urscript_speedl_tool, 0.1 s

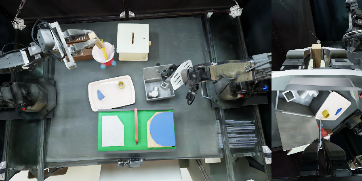R 95 680 217, -68 71 18, -62 -42 -66, 4. L -151 529 301, 92 7 40, 38 18 -91, 20. Camera 852, -1 98 21, 100 1 0

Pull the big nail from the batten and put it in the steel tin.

speedl(in_tool([0.131, -0.038, 0.030, 0.36, 0.34, -0.72]), a=5) # right
rq_move(255) # right
speedl(in_tool([0.000, -0.005, 0.002, 0.00, 0.00, 0.00]), a=5) # left
rq_move(255) # left
